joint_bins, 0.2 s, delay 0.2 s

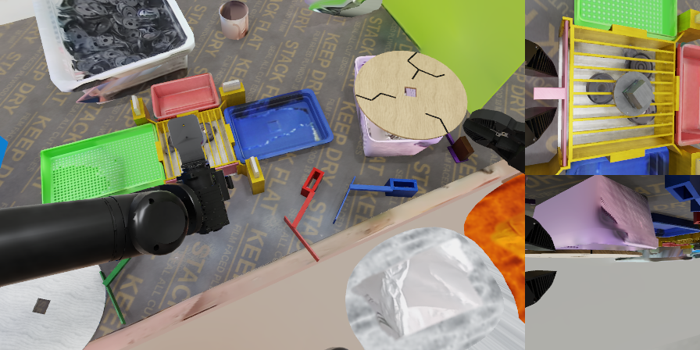R joints -18 -83 54 -57 39 -49 -64, 407 -519 117, 82 57 -1, 1 0 100, 21. L joints -108 22 -129 -110 150 -10 55, 497 28 38, 50 -4 -86, -7 -100 0, 33. Camera 169 21 705, 41 -15 -90, -34 -94 0

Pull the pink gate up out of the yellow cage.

132 96 142 66 80 179 145 62 128 129 128 129 128 131 128 0
